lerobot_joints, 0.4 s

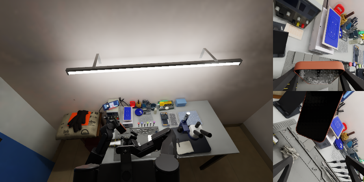R joints -51 19 116 -106 11 -60 73, 374 6 122, 88 24 -41, 47 -58 67, 98. L joints 21 -13 -26 114 35 55 -72, 458 115 183, 63 -35 -69, 16 -81 56, 70. Camera -124 -50 1196, 70 -4 -72, -7 -100 -2
{"right_j1.pos": -51.2, "right_j2.pos": 19.0, "right_j3.pos": 115.6, "right_j4.pos": -105.8, "right_j5.pos": 11.5, "right_j6.pos": -59.9, "right_j7.pos": 72.6, "right_grip.pos": 98, "left_j1.pos": 21.1, "left_j2.pos": -12.9, "left_j3.pos": -25.7, "left_j4.pos": 113.9, "left_j5.pos": 34.9, "left_j6.pos": 54.9, "left_j7.pos": -72.0, "left_grip.pos": 70}

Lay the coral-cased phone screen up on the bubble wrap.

{"right_j1.pos": -44.7, "right_j2.pos": 21.7, "right_j3.pos": 111.9, "right_j4.pos": -103.2, "right_j5.pos": 21.1, "right_j6.pos": -62.2, "right_j7.pos": 71.3, "right_grip.pos": 100, "left_j1.pos": 19.7, "left_j2.pos": -6.2, "left_j3.pos": -27.4, "left_j4.pos": 112.7, "left_j5.pos": 34.2, "left_j6.pos": 61.7, "left_j7.pos": -67.5, "left_grip.pos": 29}
